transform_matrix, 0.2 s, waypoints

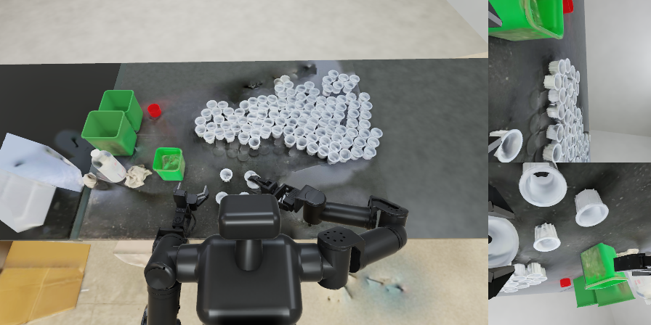R 364 -20 110, 52 74 -43, 45 19 87, 53. L 362 234 124, 96 -13 -26, -13 -99 0, 107. Camera -91 0 1195, 46 1 -89, 0 -100 -2
right matrix: -0.723 0.451 0.523 0.364 0.650 0.188 0.736 -0.020 0.234 0.872 -0.429 0.110; gripper: 0.053
left matrix: 0.261 -0.133 0.956 0.362 -0.039 -0.991 -0.127 0.234 0.965 -0.004 -0.264 0.124; gripper: 0.107

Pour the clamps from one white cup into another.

right matrix: -0.727 0.446 0.522 0.362 0.647 0.190 0.739 -0.018 0.231 0.875 -0.427 0.111; gripper: 0.043
